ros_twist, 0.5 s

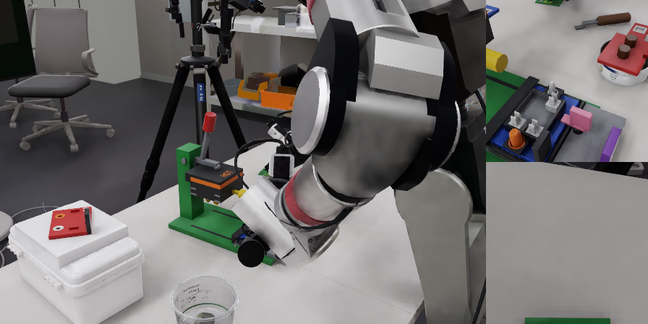R 421 -288 23, 80 19 -57, 23 -97 0, 13. L 112 139 159, 49 -77 -42, -84 -54 0, 60. Camera -308 795 590, 56 -73 -39, -79 -61 0

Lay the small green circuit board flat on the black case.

right_twist: {linear: {x: -0.024, y: 0.011, z: 0.116}, angular: {x: 0.00, y: 0.00, z: 0.27}}
right_gripper: {position: 0.000}
left_twist: {linear: {x: 0.000, y: 0.000, z: 0.000}, angular: {x: 0.00, y: 0.00, z: 0.00}}
left_gripper: {position: 0.061}
